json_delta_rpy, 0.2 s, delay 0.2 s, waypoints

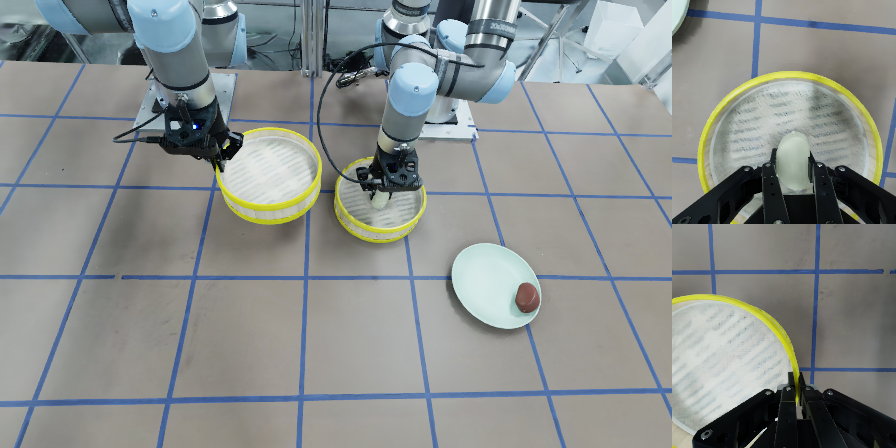R 359 -188 153, 0 0 -100, 1 -100 0, 8. L 357 173 56, 1 0 -100, 8 -100 0, 37. Camera 815 16 708, -50 6 -87, 2 100 6

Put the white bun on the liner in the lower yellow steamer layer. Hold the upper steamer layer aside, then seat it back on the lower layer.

{"right": {"position": {"x": -1.1, "y": -1.3, "z": -1.9}, "rotation": {"roll": 0.0, "pitch": 0.2, "yaw": -0.2}, "grip": 0.01}, "left": {"position": {"x": -1.0, "y": 0.3, "z": -5.0}, "rotation": {"roll": 0.0, "pitch": 0.2, "yaw": -0.1}, "grip": 0.73}}
